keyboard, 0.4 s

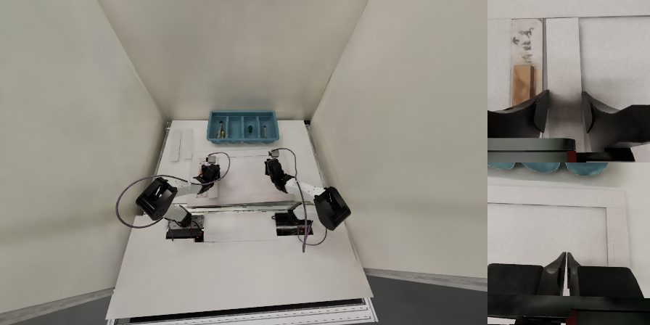R 169 867 495, -7 49 87, 100 -1 8, 3. L -188 925 469, -7 60 79, 100 2 7, 53. Camera 968, 1 86 51, 100 -1 0

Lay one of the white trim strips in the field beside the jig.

R> x1 L> f1 x41
